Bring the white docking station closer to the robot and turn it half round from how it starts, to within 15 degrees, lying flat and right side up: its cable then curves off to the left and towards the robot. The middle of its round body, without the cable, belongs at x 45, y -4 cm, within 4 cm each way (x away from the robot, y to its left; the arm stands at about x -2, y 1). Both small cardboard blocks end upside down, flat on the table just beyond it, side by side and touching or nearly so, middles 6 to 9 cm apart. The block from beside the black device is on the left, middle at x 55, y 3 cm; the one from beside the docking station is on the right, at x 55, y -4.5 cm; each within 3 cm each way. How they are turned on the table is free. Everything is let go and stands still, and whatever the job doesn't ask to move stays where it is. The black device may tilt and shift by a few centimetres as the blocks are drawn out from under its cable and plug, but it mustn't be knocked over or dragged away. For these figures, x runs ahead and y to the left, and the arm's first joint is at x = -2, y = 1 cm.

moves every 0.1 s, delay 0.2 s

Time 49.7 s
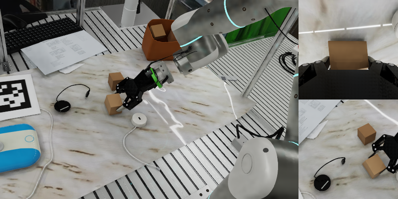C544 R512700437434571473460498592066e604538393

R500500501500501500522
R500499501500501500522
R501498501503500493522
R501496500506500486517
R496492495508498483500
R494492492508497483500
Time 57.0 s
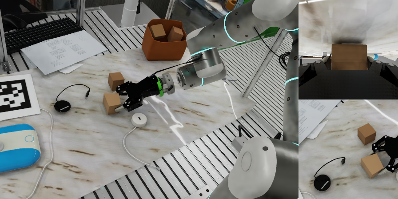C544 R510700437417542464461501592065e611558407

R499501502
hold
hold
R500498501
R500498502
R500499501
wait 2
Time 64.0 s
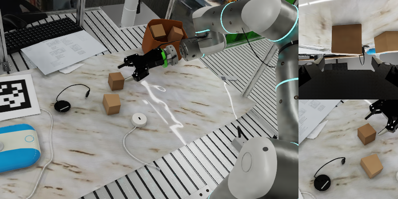C544 R514692473418543462462507592085e609571413

R496507499
R497505500
R497504500
R497504500500500499500
R497504500
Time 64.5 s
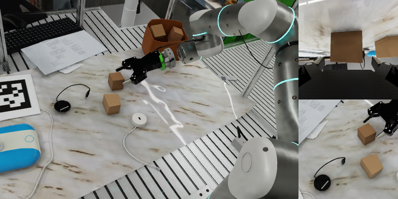C544 R513696472418543462461507592085e608573414

R497503499
R498504499
R499504499
R499504499
R499504500
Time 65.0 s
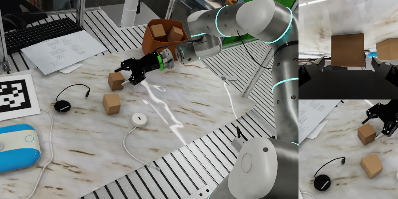C544 R512697472418544462461508592085e607574415

R498504500
R498504500
R498503500
R498503500
R498503500
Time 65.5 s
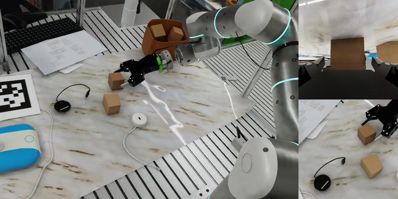C544 R511699472418544462461508592085e607575415

R498503500
R498502500
hold
hold
hold
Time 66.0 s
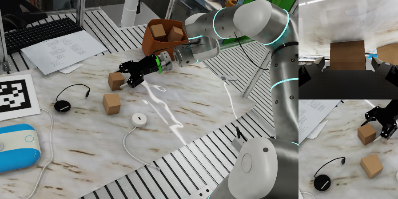C544 R511701472419544462461508592085e607575415

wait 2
R499500500500501500460
R499500500500501500460
R499499498500500500460
R500499500500500500460
R500499500500500500460
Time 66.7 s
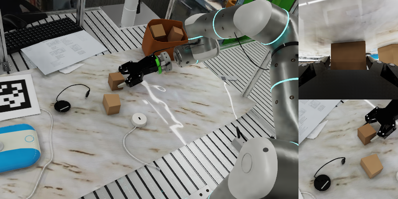C544 R510701472418544463462508592062e607575415

R500500500500500500460
R500500500500500500460
R502494499503499496490
R504489497506499492490
R503484496507498489490
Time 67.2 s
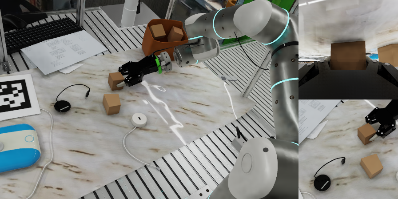C544 R511701472419545463462507592056e606574415

R501486494504498493490
R501488492505498492490
R507492492507498488490
R504489491506498490490
R500488490507497489490
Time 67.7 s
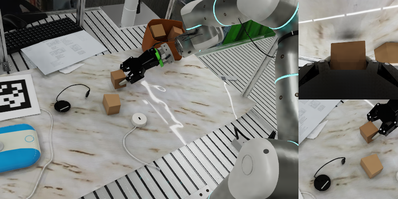C544 R513697471428561467462504592056e600558408

R506495488508497485490
R505494485509496484490
R502495483509496484490
R503497482509496484490
R504499481509496483490
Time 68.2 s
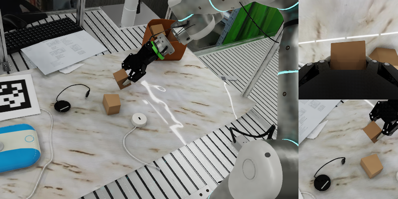C544 R517694468446580475459501591056e589541396

R505499481509496483490
R504499480509496484490
R504500480509496484490
R506501480509496483490
R505501479509495483490
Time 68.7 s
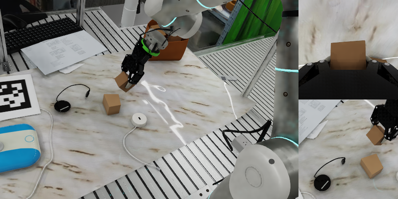C544 R520694464473596488456499590056e576529382

R506502480509495484490
R507502481509496484490
R509503481509496483490
R509504482508495483490
R509504483508496484490
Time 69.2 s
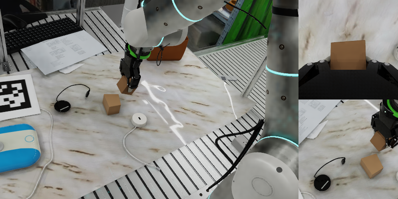C544 R523693458502600504452497588056e562524368

R507503489505497489490
R506505490504497492490
R506505495504499492490
R505508492504498492490
R503507493504498493490
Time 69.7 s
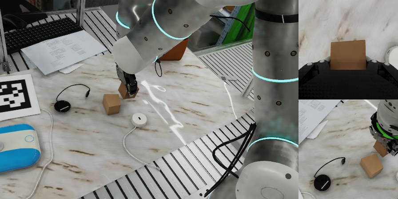C544 R525694453522596516448498585056e550524357

R504506494502499494490
R503506496501499496490
R501505499
R501505499501500498490
R501506498501500497490e488506495
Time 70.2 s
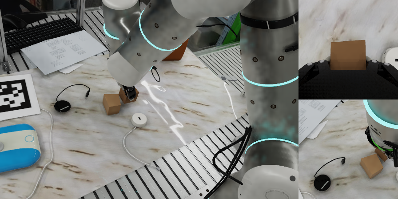C544 R526697450530593520446499584056e542527353

R500505498
R500505498501500498490
R501504499
R500504499501499498490
R501504499
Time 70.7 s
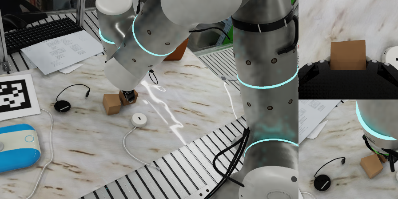C544 R526699449533592521446499584056e539528351

R500504499501499498490
R501504499
R501505498501500498490
R501505499
R501505499501499498490
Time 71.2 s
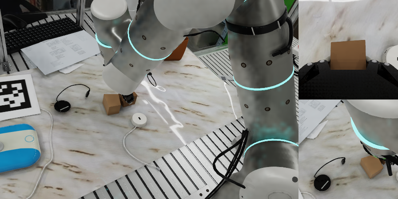C544 R525700449535591523446500584056e536530350

R500503500
R501502499
hold
hold
hold
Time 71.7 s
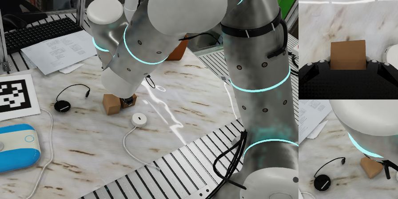C544 R525702448536590524445500584056e534531349

hold
R500500500500500500530
R500499500500500500530
R500493500498500503530
R500488500496500506523
R500484501495501508509
R500483500495502509500
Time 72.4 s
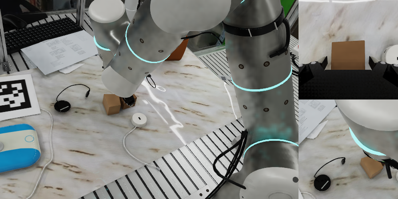C544 R525701448534591523444500583081e536530350

R497488501497501506500
R496488501497501507500
R496486499494500509500
R498482501493501511500
R496485505497502508500
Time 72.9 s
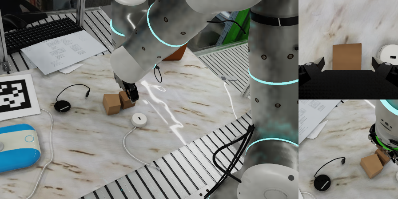C544 R526695447524596515444501583086e549523354

R495485504496501510500
R494486499492500513500
R498485505494503510500
R496483508495502512500
R493484502492500515500
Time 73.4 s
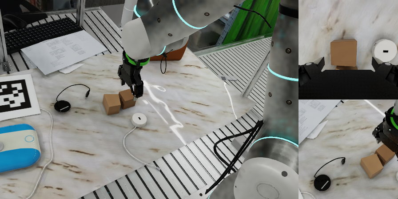C544 R526690446507600504445501583086e563519358

R498482506490502516500
R497479511491502516500
R497479513491503516500
R499481511491503516500
R502488512496503510500
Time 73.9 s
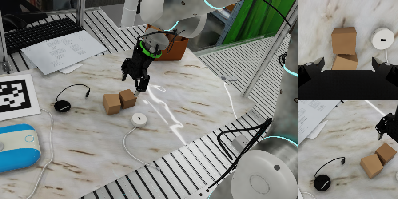C544 R524683444482598487444501583086e575518363

R504494512500502503500
R498498503
R496499499
R498499500
hold
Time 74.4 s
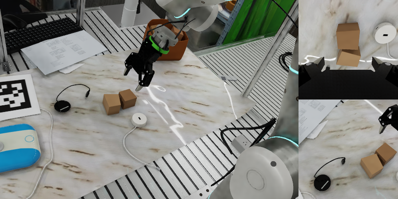C544 R524680447471594482446499584086e580519367

hold
hold
hold
hold
hold
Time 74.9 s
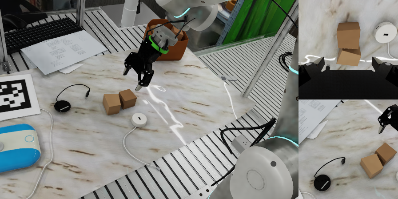C544 R524679447471594482445499584086e580519367

hold
hold
hold
hold
hold
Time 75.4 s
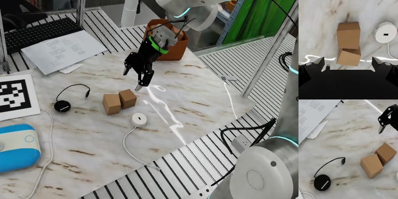C544 R524679447471594482445499584086e580519367

hold
hold
hold
hold
hold
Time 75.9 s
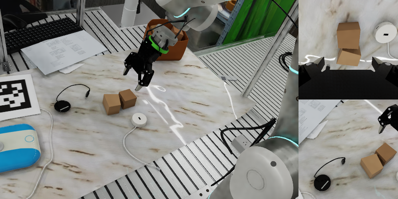C544 R524679447471594482445499584086e580519367

done
